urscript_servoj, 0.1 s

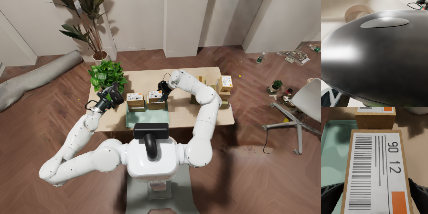R joints 9 -69 -41 -60 71 3 52, 520 -19 155, -4 58 -82, 100 6 0, 81. L joints 137 -22 -117 -118 -5 -23 9, 444 263 348, 84 -53 11, -21 -50 -84, 50. Camera -199 -46 1256, 49 1 -87, 0 -100 -2
servoj([0.1584, -1.2090, -0.7115, -1.0421, 1.2368, 0.0481, 0.9129]) # right
rq_move(5) # right
servoj([2.3909, -0.3798, -2.0422, -2.0580, -0.0858, -0.4075, 0.1484]) # left
rq_move(100) # left

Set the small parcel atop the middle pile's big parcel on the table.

servoj([0.1902, -1.1812, -0.7140, -1.0617, 1.2345, 0.0512, 0.9358]) # right
rq_move(0) # right
rq_move(241) # left
